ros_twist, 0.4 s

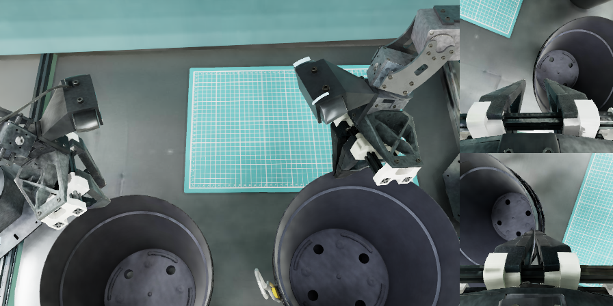R -40 -125 247, -28 29 -91, 94 25 -22, 1. L -52 211 214, -4 -44 -90, -91 -35 21, 29. Camera -275 16 767, 45 1 -89, -1 -100 -2

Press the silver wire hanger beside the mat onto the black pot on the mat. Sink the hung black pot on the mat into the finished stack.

right_twist: {linear: {x: 0.000, y: -0.001, z: -0.018}, angular: {x: -0.01, y: 0.01, z: 0.01}}
right_gripper: {position: 0.000}
left_twist: {linear: {x: 0.000, y: 0.000, z: 0.000}, angular: {x: 0.00, y: 0.00, z: 0.00}}
left_gripper: {position: 0.029}
